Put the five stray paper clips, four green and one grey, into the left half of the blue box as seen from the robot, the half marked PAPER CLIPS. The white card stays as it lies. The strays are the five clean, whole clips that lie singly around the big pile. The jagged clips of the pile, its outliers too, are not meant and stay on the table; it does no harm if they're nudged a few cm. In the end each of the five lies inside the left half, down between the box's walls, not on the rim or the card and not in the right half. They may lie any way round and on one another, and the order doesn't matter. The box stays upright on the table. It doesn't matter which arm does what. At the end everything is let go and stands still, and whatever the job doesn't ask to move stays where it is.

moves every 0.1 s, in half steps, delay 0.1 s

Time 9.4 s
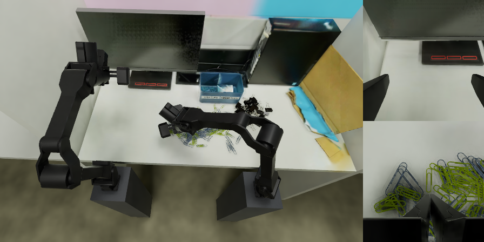C559 R500702365484587546595500532000 L434645391502567575600501497086

hold
hold
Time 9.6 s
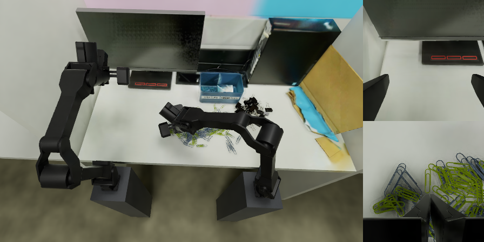C559 R500702366484587546595500532000 L434645391502567575600501497086

hold
R497510520
R488516536
R487522538
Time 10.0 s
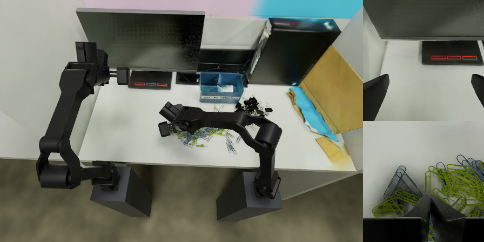C559 R499703368484587547595501531000 L434645391502567575600501497086

R489522531
R493518517
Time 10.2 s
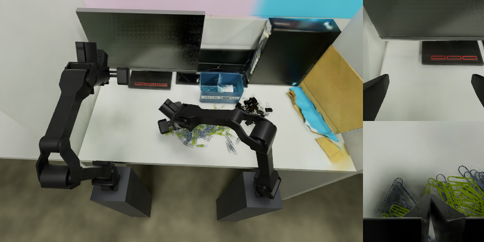C559 R498705372484587547595501531000 L434645391502567575600501497086

R497514508
R498510502
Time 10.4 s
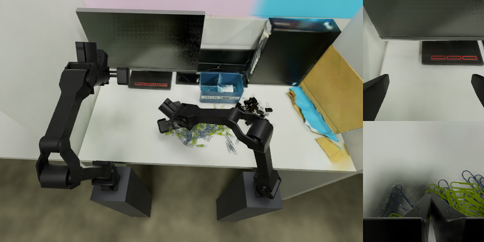C559 R498707373484587546595501531000 L434645391502567575600501497086

R500512498
R493508503
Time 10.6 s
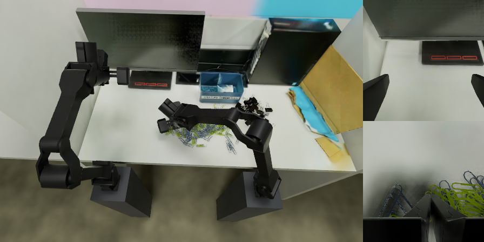C559 R497708374484587547595501531000 L434645391502567575600501497086

R486506508
R488504512
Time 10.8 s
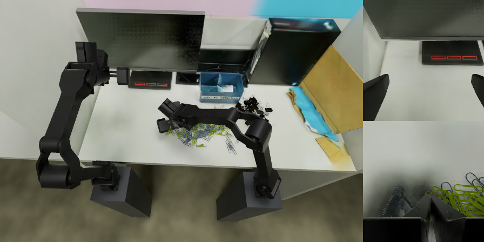C559 R496708374483587547595501531000 L434645391502567575600501497086

R491506515
R493506517
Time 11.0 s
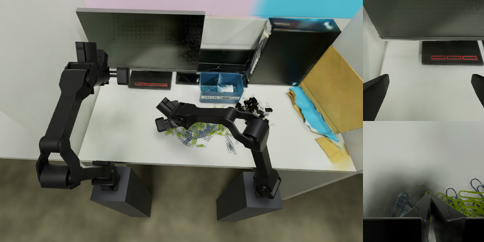C559 R495708375483587547595501531000 L434645391502567575600501497086

R491504519
R493506519
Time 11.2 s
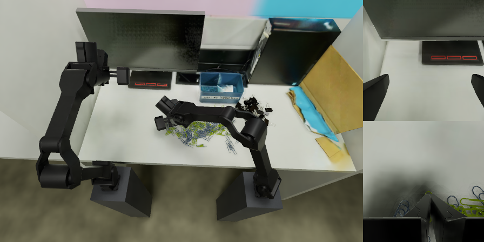C559 R494708378484587547595501531000 L434645391502567575600501497086

R493506517
R498496510
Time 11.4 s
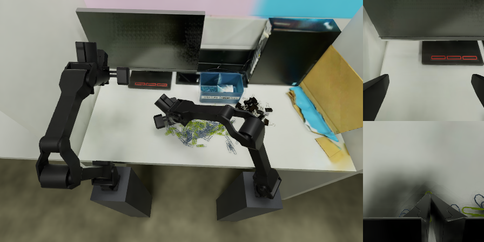C559 R493708380484587547595501531000 L434645391502567575600501497086

R502484502
R503488494500500500521
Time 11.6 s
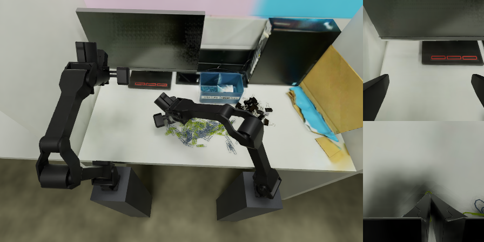C559 R493707380484587547595501531000 L434645391502567575600501497086

R503490494502502500521
R501496496502502500518
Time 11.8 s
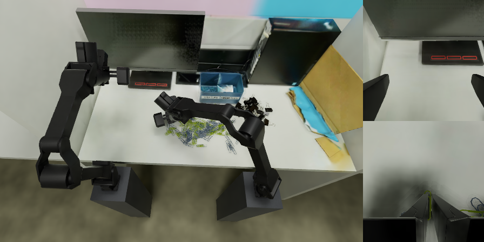C559 R493706380484587547595501531013 L434645391502567575600501497086

hold
hold
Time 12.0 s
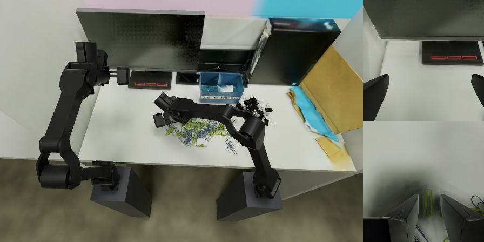C559 R493706379484587547595500531021 L434645391502567575600501497086

hold
hold
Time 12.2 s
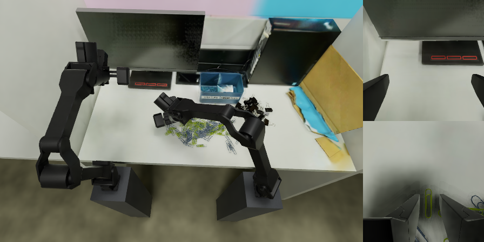C559 R493706379484587547595500531020 L434645391502567575600501497086

R500504502
R499506506
R497508504
R498510502
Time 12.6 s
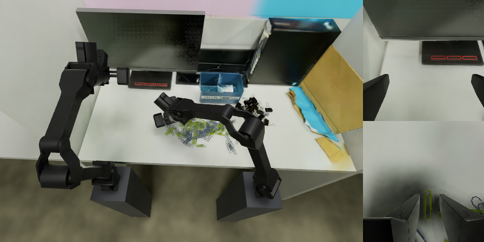C559 R493707380485587547595500530020 L434645391502567575600501497086

R498510500
R500512500
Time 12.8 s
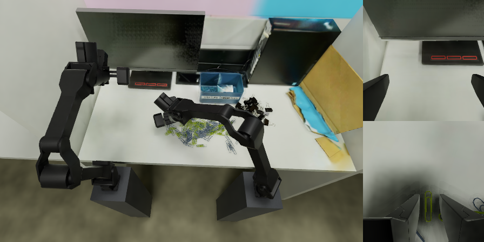C559 R493707380484587547595500530020 L434645391502567575600501497086

R500510500500500500496
R500508500
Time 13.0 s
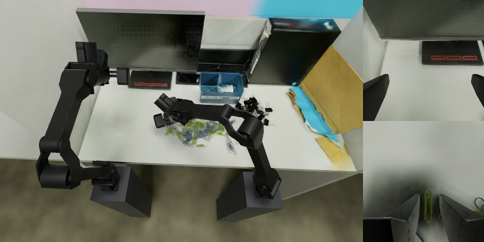C559 R493708380484587547595501530020 L434645391502567575600501497086

R500506500498500500481
R504506501498500500486
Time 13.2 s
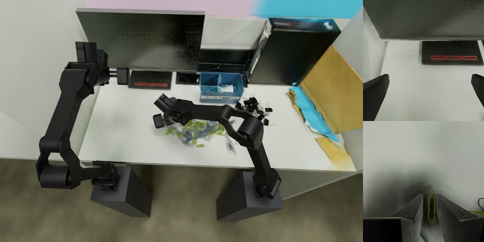C559 R492708380483586548595501531009 L434645391502567575600501497086

R502488500
R502472498
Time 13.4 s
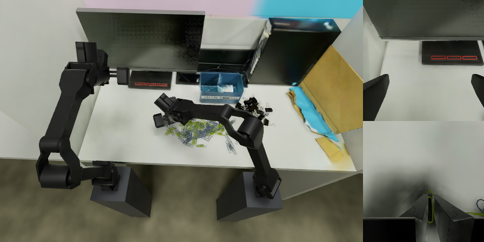C559 R492708380483587547595502531004 L434645391502567575600501497086

R500478498
R500490500
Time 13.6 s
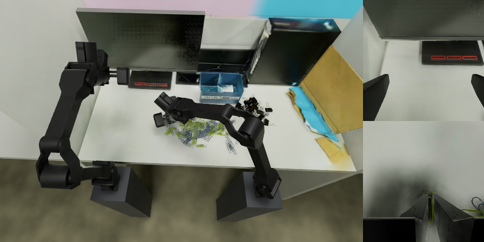C559 R493706380484587547595501531004 L434645391502567575600501497086

hold
hold
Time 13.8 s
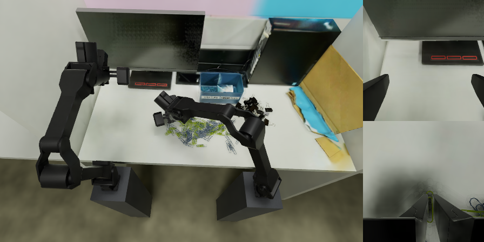C559 R493705380484587547595501530004 L434645391502567575600501497086

R511484508498502500497
R524466516
R554442538496506497497
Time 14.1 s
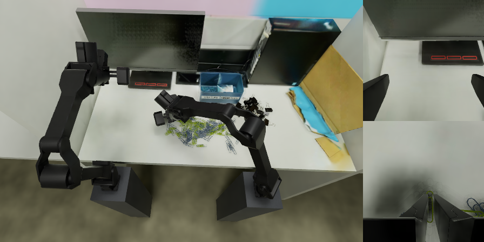C559 R494703381485587546595501530004 L434645391502567575600501497086

R576426552492508497497
R593420562490510496497
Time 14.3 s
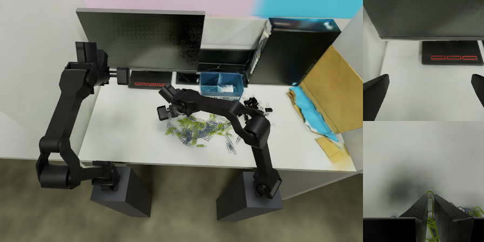C559 R500697385486588545596501528004 L434645391502567575600501497086

R596420565490510498497
R602430570488512498497
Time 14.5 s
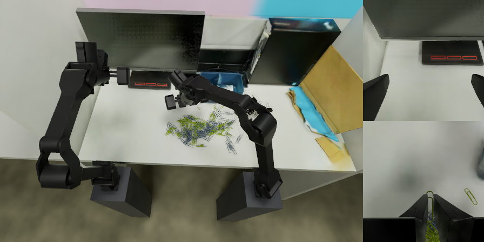C559 R509689392489590542597501524004 L434645391502567575600501497086

R603436572488512498497
R592470577485512495497
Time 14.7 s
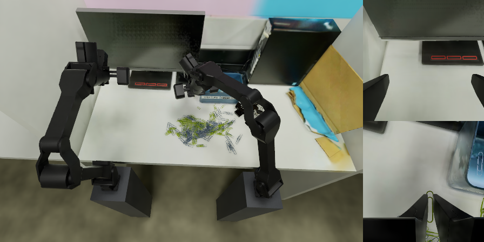C559 R520682400491592539598502519004 L434645391502567575600501497086

R584500579483510495497
R568540564482510497497
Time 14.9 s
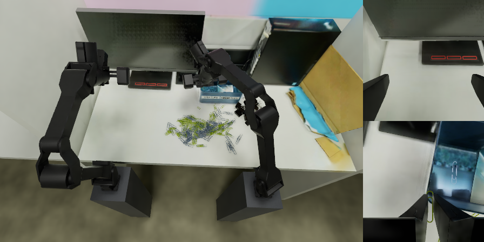C559 R529679408494594534599501515004 L434645391502567575600501497086

R555560548486510500497
R542582527486510500497
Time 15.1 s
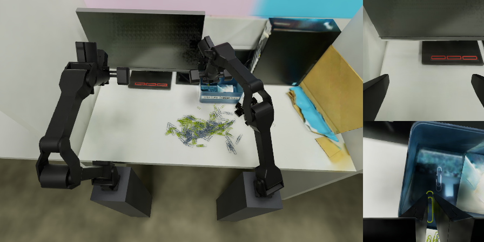C559 R536684414496596529599501512004 L434645391502567575600501497086

R540596515486510500497
R529578507490508498497
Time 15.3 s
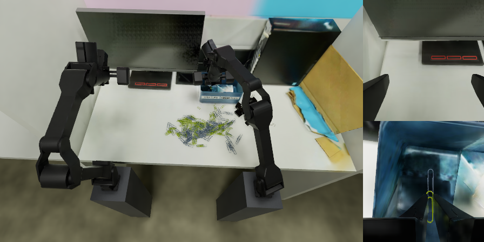C559 R540693416497597524600501508004 L434645391502567575600501497086

R518554503492504499497
R506520501
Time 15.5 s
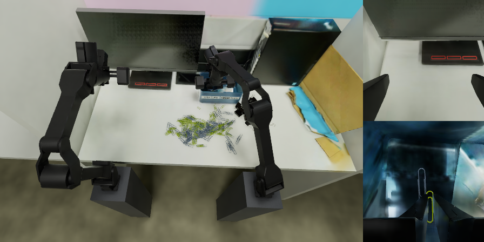C559 R543700417498598521600501505004 L434645391502567575600501497086

R502508500
hold
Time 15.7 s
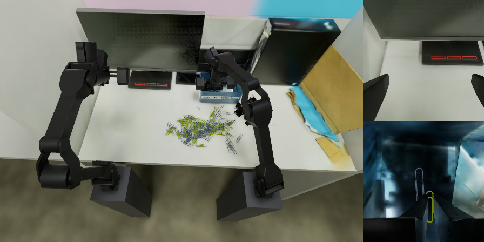C559 R544702417498598520600501505004 L434645391502567575600501497086

hold
hold
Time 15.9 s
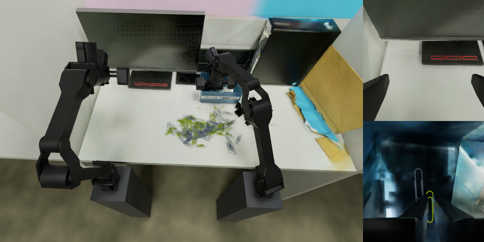C559 R544702417498598520600501505004 L434645391502567575600501497086

R498500500500500500514
R500498500500500500512
R495480495504496501511
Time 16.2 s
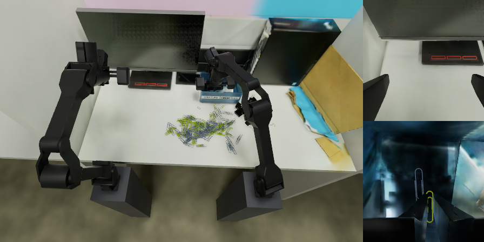C559 R544702417498598520600501505012 L434645391502567575600501497086

R489462492506492501500
R479428482514482500488
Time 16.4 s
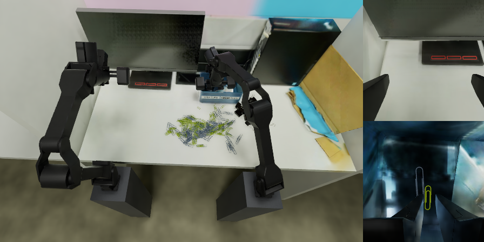C559 R543700416498598521600501506013 L434645391502567575600501497086

R472404473518476501486
R467412456522470504500
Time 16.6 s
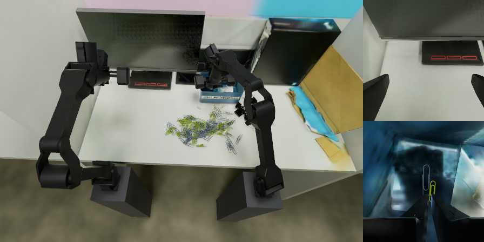C559 R541692414495597525599501513001 L434645391502567575600501497086

R469432444524470504500
R468472428523466506500
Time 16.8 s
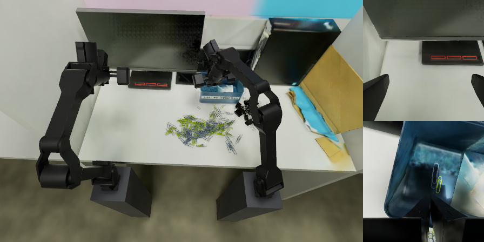C559 R537683410491594532597501524000 L434645391502567575600501497086

R465500419523464508500
R462542414523460510500
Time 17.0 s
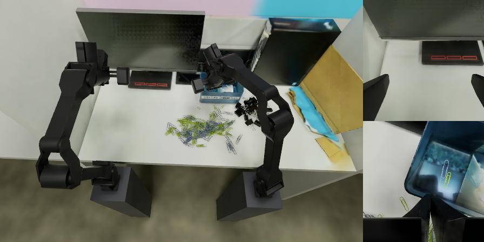C559 R534681402484591538594501535000 L434645391502567575600501497086

R460570414523456510500
R463586421520456512500
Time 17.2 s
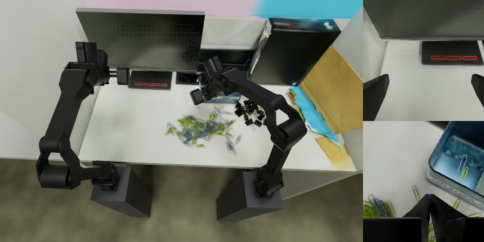C559 R530685393475587542587501548000 L434645391502567575600501497086

R466586427518458511500
R475564447512468510500
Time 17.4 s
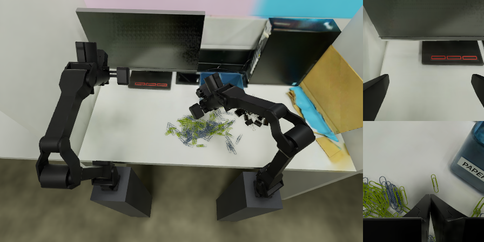C559 R526694385465583543579501561000 L434645391502567575600501497086

R480544462509478508500
R491518484504490503500
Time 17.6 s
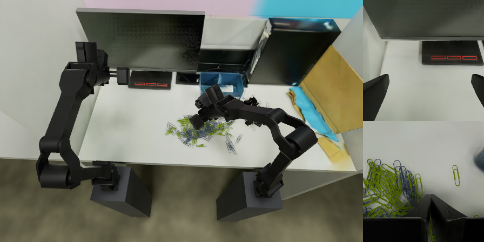C559 R524700380458580542572501570000 L434645391502567575600501497086

R497506495
hold
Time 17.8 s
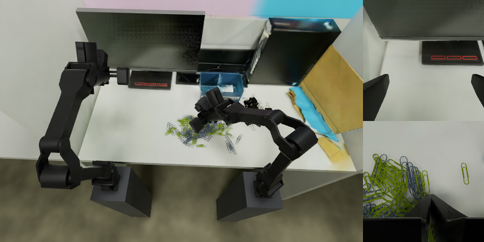C559 R523702378456579542570501571000 L434645391502567575600501497086

hold
hold
